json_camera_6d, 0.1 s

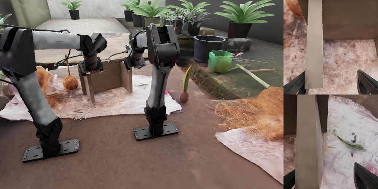R -53 -154 991, -21 38 90, 91 -26 32, 66. L -262 -113 877, -21 36 91, 89 -32 33, 66. Camera 529, 0 -87 -50
{"right": {"position": [-0.053, -0.154, 0.991], "rotation": [-0.358, -0.888, 0.288, 0.910, -0.264, 0.319], "gripper": 0.066}, "left": {"position": [-0.262, -0.113, 0.877], "rotation": [-0.409, -0.878, 0.248, 0.888, -0.319, 0.331], "gripper": 0.066}}

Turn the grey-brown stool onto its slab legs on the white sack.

{"right": {"position": [-0.068, -0.149, 0.977], "rotation": [-0.402, -0.740, 0.539, 0.901, -0.217, 0.375], "gripper": 0.066}, "left": {"position": [-0.282, -0.101, 0.875], "rotation": [-0.373, -0.760, 0.532, 0.909, -0.184, 0.374], "gripper": 0.066}}
